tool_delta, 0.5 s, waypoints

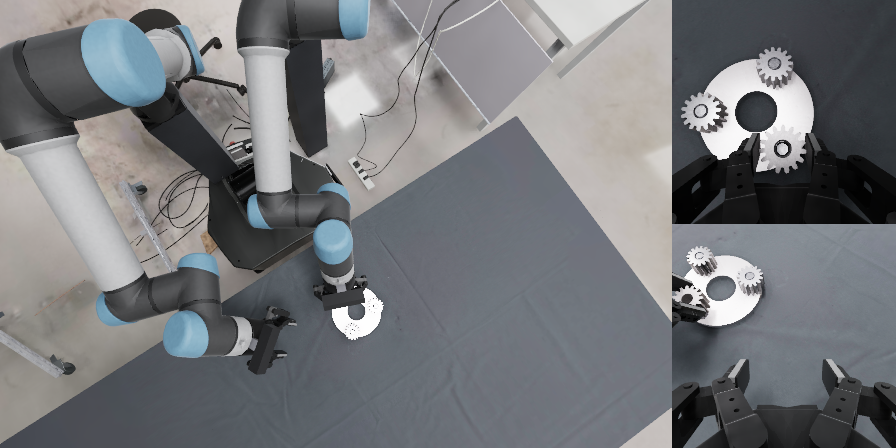R -122 820 -142, 50 85 -17, -32 0 -95, 65. L 17 866 -49, 9 89 -44, -98 0 -19, 39. Camera 926, 0 99 17, 100 0 0

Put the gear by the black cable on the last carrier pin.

R500500500500500500501 L493500512500500500479
